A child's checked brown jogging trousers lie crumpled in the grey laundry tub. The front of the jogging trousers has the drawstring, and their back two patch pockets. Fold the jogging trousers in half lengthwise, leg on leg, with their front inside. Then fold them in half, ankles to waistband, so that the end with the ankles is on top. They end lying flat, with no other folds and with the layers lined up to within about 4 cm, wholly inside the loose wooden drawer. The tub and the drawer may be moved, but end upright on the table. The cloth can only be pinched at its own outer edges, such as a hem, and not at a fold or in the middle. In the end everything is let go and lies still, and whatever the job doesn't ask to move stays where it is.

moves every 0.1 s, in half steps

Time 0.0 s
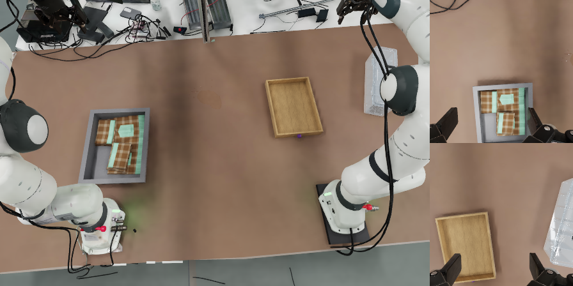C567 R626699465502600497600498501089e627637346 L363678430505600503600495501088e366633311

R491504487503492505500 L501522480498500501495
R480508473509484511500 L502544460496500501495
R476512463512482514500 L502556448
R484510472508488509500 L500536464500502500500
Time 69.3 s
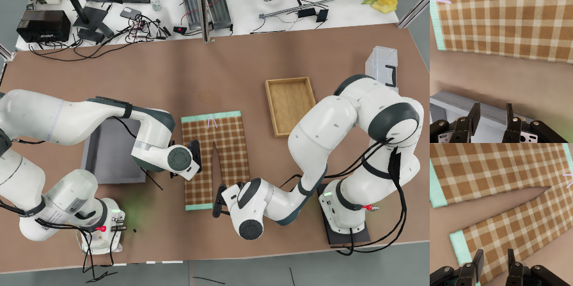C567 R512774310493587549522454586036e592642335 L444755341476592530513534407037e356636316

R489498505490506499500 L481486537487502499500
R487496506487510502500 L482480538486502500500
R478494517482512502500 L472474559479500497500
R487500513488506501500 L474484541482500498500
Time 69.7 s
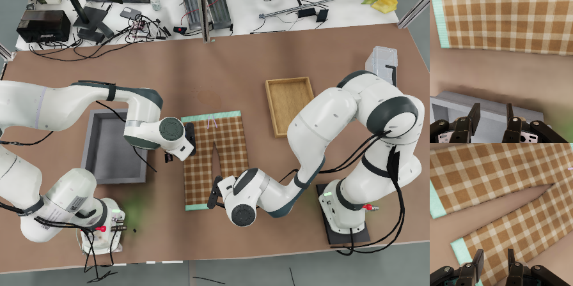C567 R509773312495591541529462588036e594643340 L440750352478596520514523404037e346640320

R488500508490506499500 L479488530484502498500
R486496507488508501500 L482480538486502500500
R478494514484510501500 L474472558479500497500
R487500513488506501500 L476484540482500498500
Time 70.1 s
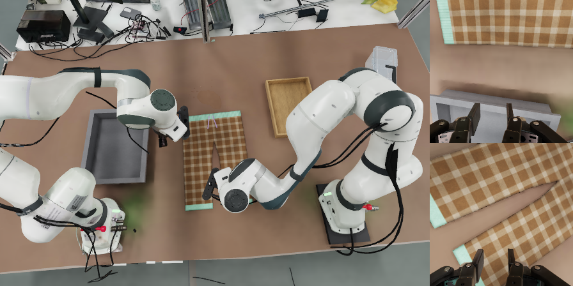C567 R506773314497594533534470589036e595644344 L435746362481598509514512402037e339644323

R488500508488506501500 L482488531484502498500
R486496507486510500500 L484480537484502501500
R478494514484512501500 L475472557477500498500
R484500513488506501500 L482484541482502498500e491520523
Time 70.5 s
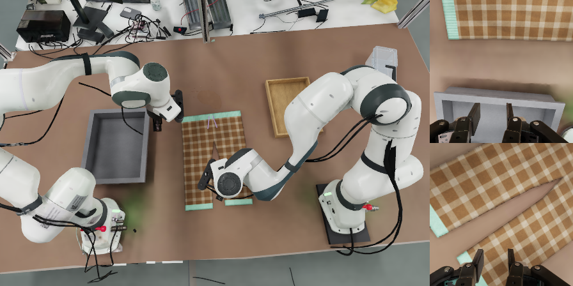C567 R502772317499597523541479589036e595647349 L430741372482598498514500401037e337647325

R486500507488506501500 L485486532484502498500
R482498509484512501500 L481480537483502499500
R474496519481514501500 L473470557476500497500
R486502514488506501500 L483484535482502498500
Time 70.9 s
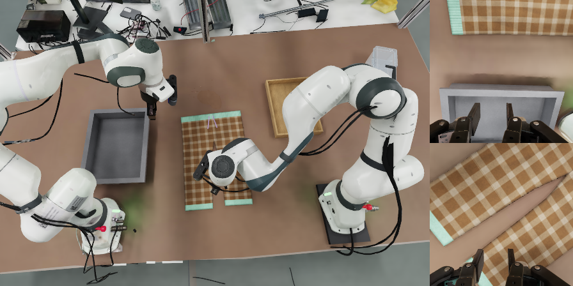C567 R498772320500599512548489587036e596650355 L425737381485598485514488402037e336651329

R477500513484510501500 L482484524476502497500
R468498517477518501500 L475474524469502497500
R472500523481512501500 L474474529473500496500
R472504526491516501500 L473478518493500486500
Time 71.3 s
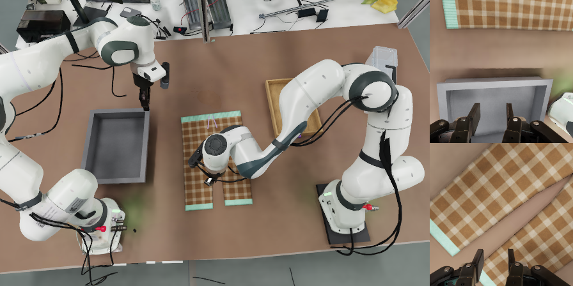C567 R493772324500600499557500582036e596656361 L420732387489595470513472405037e334655333

R459498522500528500500 L473476503507500474500
R439496535501532502500e466506482 L451466502513496465500
R444504539500532500500e464512486 L447474492513496462500
R447506535500532500500 L465484473514498464500
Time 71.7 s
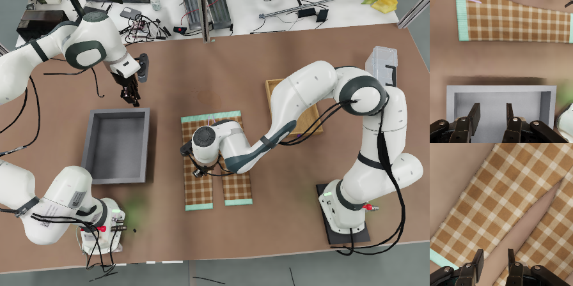C567 R483771331499600499575501566036e590658359 L411725388513597479510478403037e315661320

R445504537500532500500 L469482468516498466500
R441506537502532499500 L464480464514498464500
R441508537502532499500 L462480461514496464500
R442508536502532499500 L466482456514496464500
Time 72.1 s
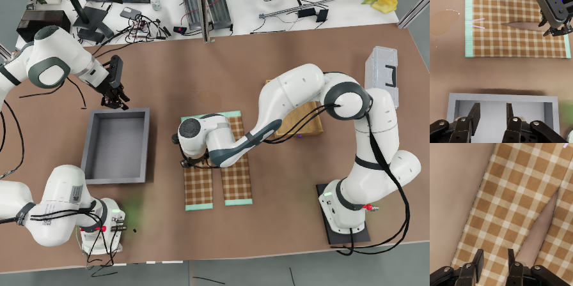C567 R471773339500600499589500546036e583664358 L403719381539592491509487401037e297677301

R442508536500532500500 L468482456516498466500
R446506534500530500500 L471484459513498470500
R454504528500524500500 L475488466511498473500e482556404
R464502522503518501500 L484490472509500477500e497526416
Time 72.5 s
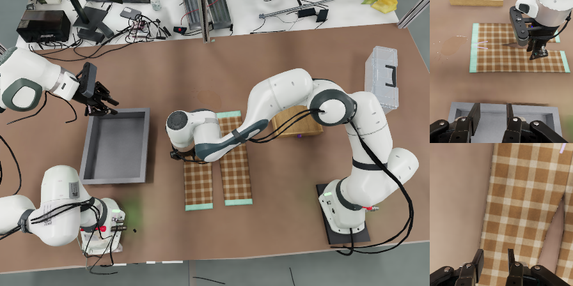C567 R461774345500600499596501527036e576670357 L396715374558581502510495401037e289694281

R482502512503510501500 L495496482504500488500
R483502511502508499500 L494498484502502492500
R482502512500512500500 L500492486502502489500e504502466
R477502513500510500500 L496494483503502486500e508496451
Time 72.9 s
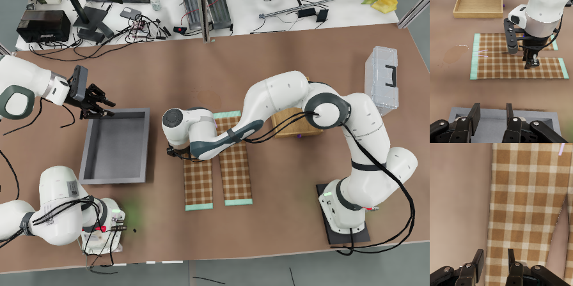C567 R457775348500600499598500519036e573673356 L395713372565576504510497401037e289696272

R484502508501508502500 L490500485503500491500
R486498507503508501500 L494500484503500493500
R487498509500506500500 L502494489502502492500e509494470
R484502508500506500500 L502494489503502491500e511486466
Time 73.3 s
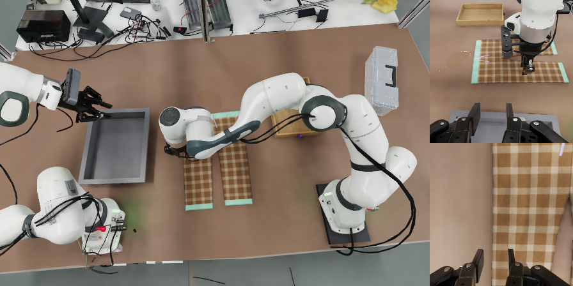C567 R455775350500600499599500514036e571675355 L393712370569572507510500401037e291695263

R485502510500508500500 L493500490503500493500
R492500506 L498502489
R496496501 L506500494e501498497
L511500498e499494506
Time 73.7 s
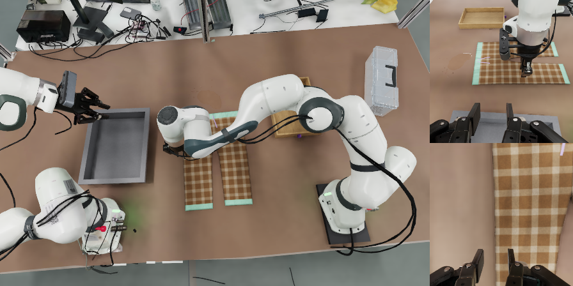C567 R454775350500600499599500511036e570677354 L392712369570571508511501401037e293694258

L506500498
L503500498
L503502498
L503502498
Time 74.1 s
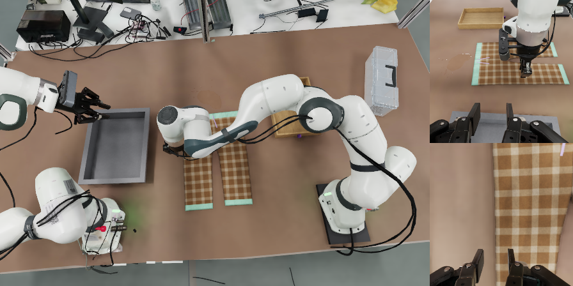C567 R453775350500600499599500511036e570676354 L392712369570571508511500401037e293693259

hold
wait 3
Re496480476
Re491462453
Re487454437
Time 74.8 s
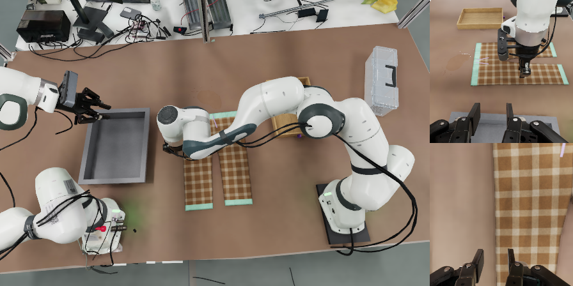C567 R454775350500600500599500511036e569672349 L392712369570571507510500401037e293693259

Re486462435
R495500503e485466431
R490484499502498506500e486462418
R489474495e486462406
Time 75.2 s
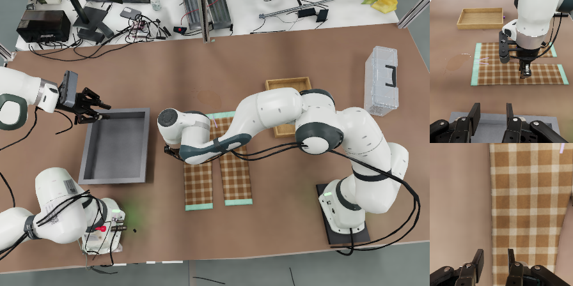C567 R455777349502600500599498512036e566668339 L392712369570571507510500401037e293693259

R489476502
R488484515
R491482516
R494484502
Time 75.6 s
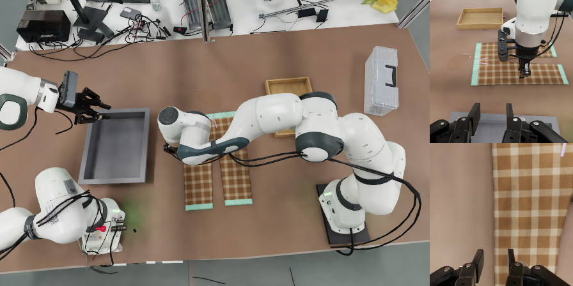C567 R454776350500600499599500512036e565666334 L392712369570571507510500401037e293693259

R495490496
R502498511
R503500522
R502498511
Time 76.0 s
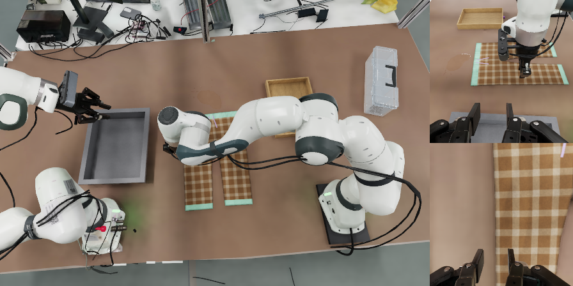C567 R453775351499600500599501512036e565665332 L392712369570571507510500401037e293693259

R499498496
hold
R502500506
hold
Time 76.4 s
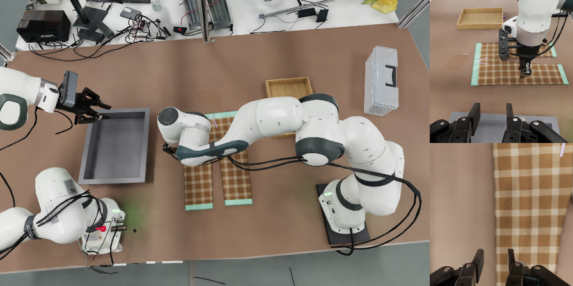C567 R453775351499600500599500511036e565665331 L392712369570571507510500401037e293693259

hold
hold
R500530493
R501558490
R499574488
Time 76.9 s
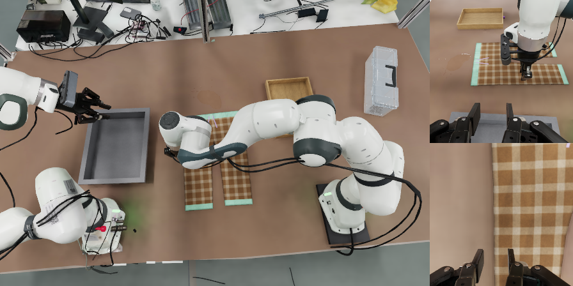C567 R454783349500600499599500512036e564667331 L392712369570571507510500401037e293693259

R499540498
R500522500501500497500
R501524497
R499538496
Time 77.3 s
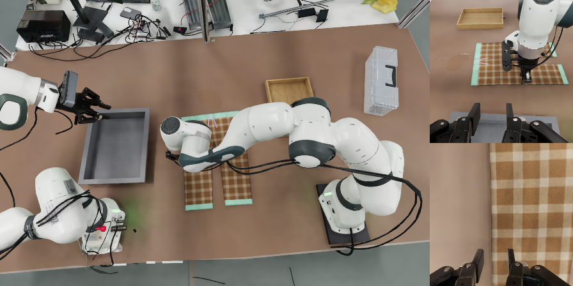C567 R454790347501600499599499512036e561671331 L392712369570571507510500401037e293693259

R496524501
R498512504
R498512504
R501520502
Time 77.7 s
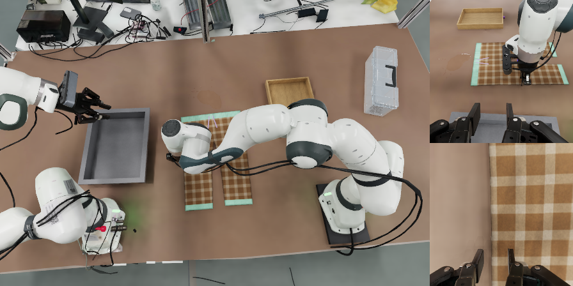C567 R454794347501600499599499512036e560673332 L392712369570571507510500401037e293693259

R497514502
R497508502
R498510504
R499518503
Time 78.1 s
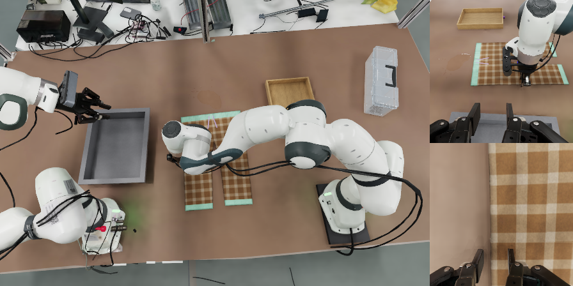C567 R454796347501600499599499512036e560674332 L392712369570571507510500401037e293693259

R498518504
R497510502
R498504504501502502464
R498504504501502502464
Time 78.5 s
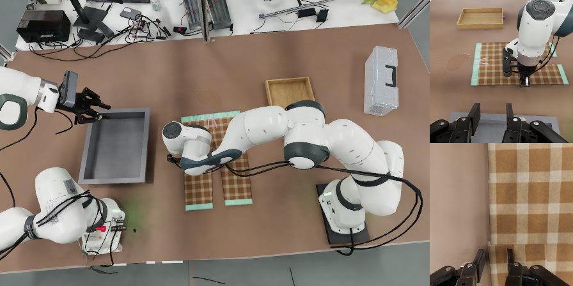C567 R454797347500600499599500511029e559675332 L392712369570571507510500401037e293693259

R499504503500500500466
R501508502502500499477
R503508501501500497487
R502506499502500499488
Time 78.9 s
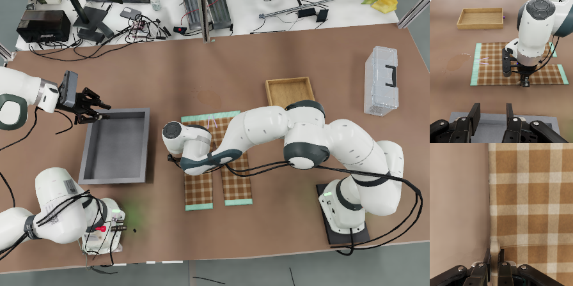C567 R454797348500600500599500511012e559675332 L392712369570571507510500401037e293693259

R502506499500500500488
R502506499500500500488
R502506499
R502506499
R502506499
R502506499
R502506499
R502506499
R502506499
R502506499
R502506499
R502506499
R502506499
R502506499
R502506499
R502506499
R502506499
R502506499
R502506499
R513464501
R521424503
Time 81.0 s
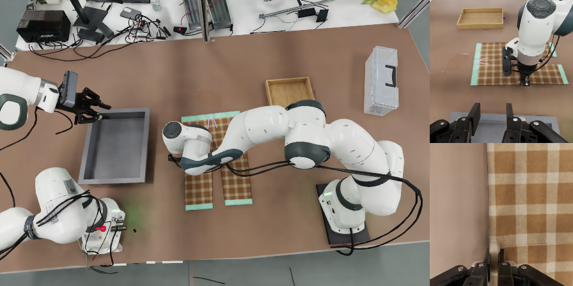C567 R455794348500600500599500511012e561672331 L392712369570571507510500401037e293693259

R534392504
R543396503
R555420504
R562428507498502501490
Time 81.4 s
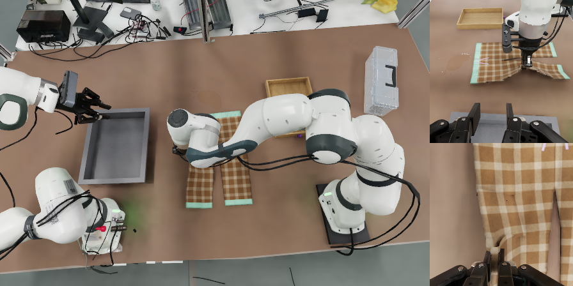C567 R464774349501600500599499511012e572656330 L392712369570571507510500401037e293693259

R573432509499502503490
R580440509499500506490
R578462508498500508490
R570474508498500511490
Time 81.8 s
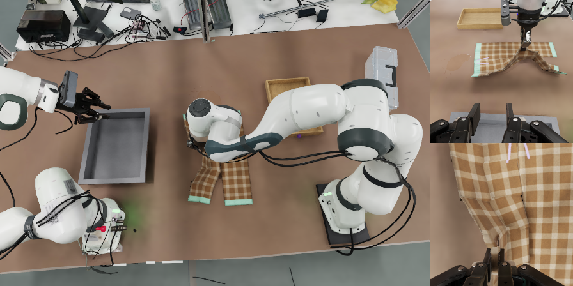C567 R480763351497600499599503510012e587643327 L392712369570571507510500401037e293693259

R559482506498500511490
R561486505498500516490
R564490506498500523490
R551496505498500518490
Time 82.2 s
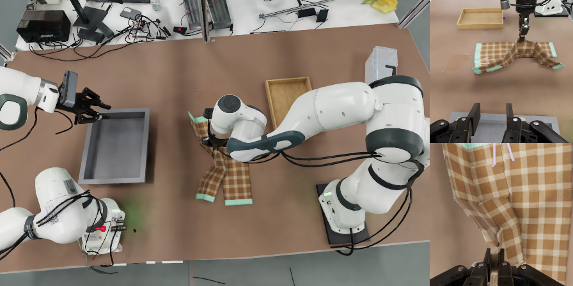C567 R493761353485599498598515509012e600635324 L392712369570571507510500401037e293693259

R548502504498500523490
R544504505497500531490
R560512508497500538490
R543508503498500523490
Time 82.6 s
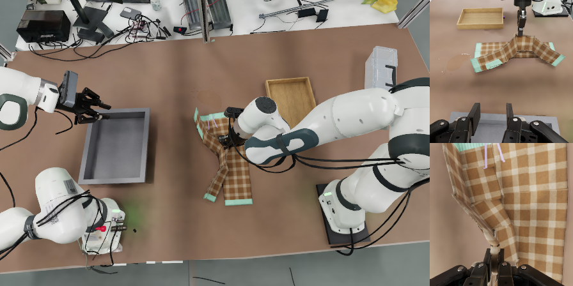C567 R504763354466594496594534508012e609631319 L392712369570571507510500401037e293693259

R517500496497498521490
R516502502499498517490
R529508507499500520490
R527510501499500520490
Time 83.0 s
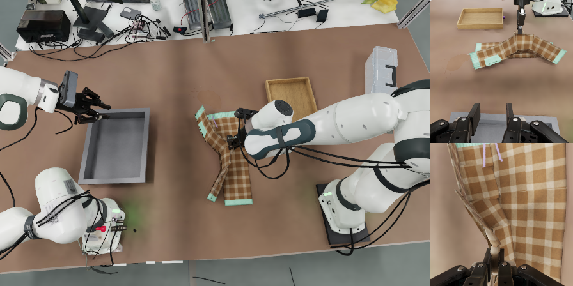C567 R509765355455589495589546508012e610631317 L392712369570571507510500401037e293693259

R523508502498500523490
R524510503499500520490
R524514503500498522490
R517510503499500520490
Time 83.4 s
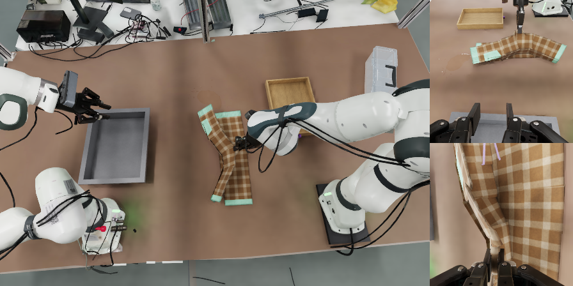C567 R514769355443582494582557507012e611631318 L392712369570571507510500401037e293693259

R527520508499500527490
R533530507499500534490
R537538509497500538490
R522524512499500524490
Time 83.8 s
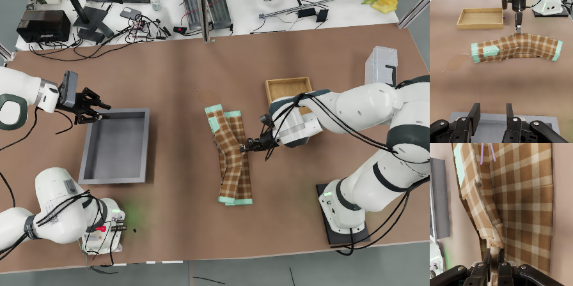C567 R522775356426567493567574505012e611631323 L392712369570571507510500401037e293693259

R509518503500500514490
R504516499501500512490
R513524501501500512490
R511522509499500510490
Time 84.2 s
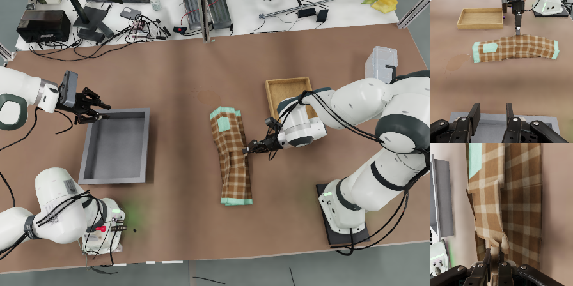C567 R524780356422562492561579505012e608633328 L392712369570571507510500401037e293693259

R503512505501500509490
R503508501500500507490
R505508504500500507490
R503508505502500506490
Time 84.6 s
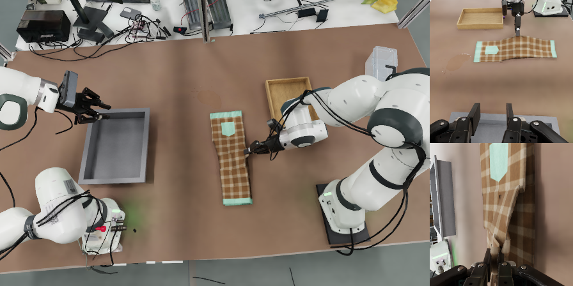C567 R526783357419558492558581505012e606634331 L392712369570571507510500401037e293693259

R503510505502500506490
R502506503
R499502503501500504524
R498496504499500503524
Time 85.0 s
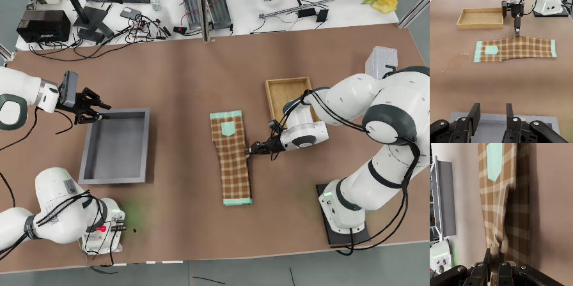C567 R526784357418556492556583505017e605636333 L392712369570571507510500401037e293693259

R497496502501500502524
R498496504501500502515
R497496502501500502505
R497496502
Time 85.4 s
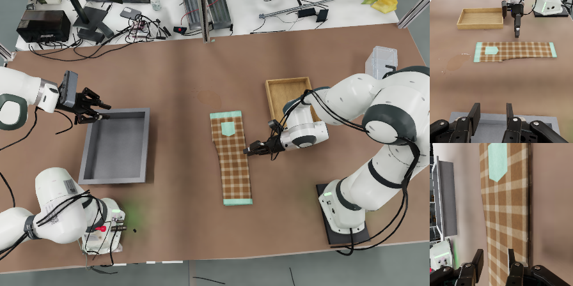C567 R526784357417556492556583505036e605636334 L392712369570571507510500401037e293693259

hold
hold
hold
hold
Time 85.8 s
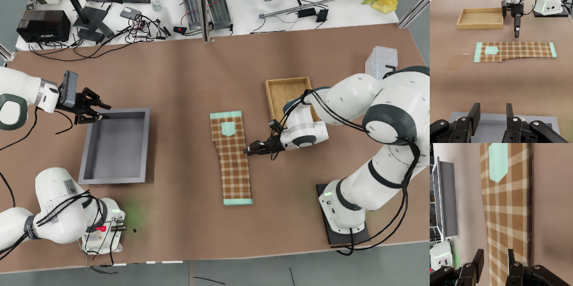C567 R526784357417556492556583505036e606635333 L392712369570571507510500401037e293693259

hold
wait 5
R528472491
R556444482
R547450476507486493500
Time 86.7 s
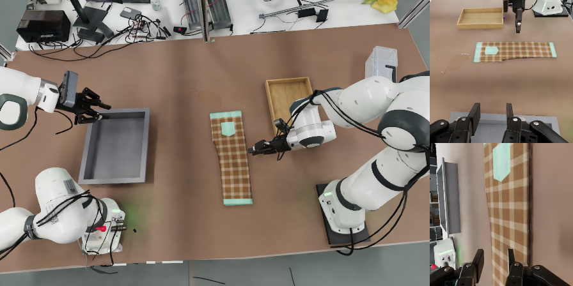C567 R533777355418556492556583508036e612632327 L392712369570571507510500401037e293693259

R515480476514472486500
R486506471514468481500
R488504464515470483500
R494498458516472484500
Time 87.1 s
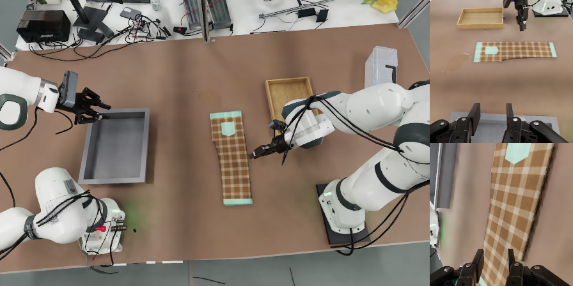C567 R532776348427566482560574531036e616630320 L392712369570571507510500401037e293693259

R494494458516472484500
R491498458516470484500
R491498461516470484500
R491498461516472484500
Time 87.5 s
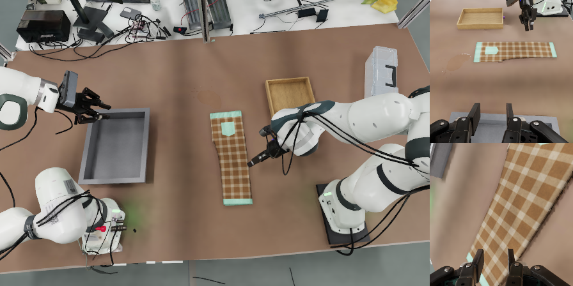C567 R530775339439576476557563553036e617629315 L392712369570571507510500401037e293693259

R491496458516472484500
R491496458517472486500
R492496459516472484500
R491498461516472484500
